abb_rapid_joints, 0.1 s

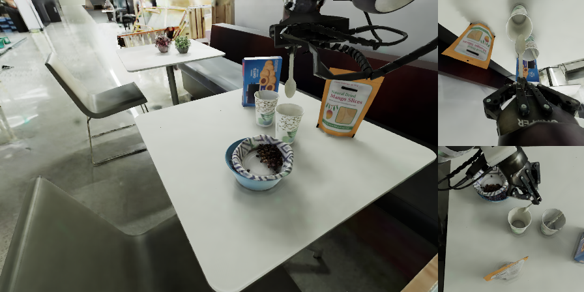R joints 12 -5 -10 -138 -69 148 94, 575 -34 281, 50 -46 -74, 62 78 -7, 10. Camera 121 441 422, 71 -37 -60, -48 -88 -4
MoveAbsJ [12.5,-5.4,-9.7,-138.2,-68.7,147.8,94.4], vmax, fine, tool0;
g_MoveTo 9.6;

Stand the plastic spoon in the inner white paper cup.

MoveAbsJ [11.5,-6.7,-10.1,-140.8,-76.0,150.4,102.1], vmax, fine, tool0;
g_MoveTo 0.1;
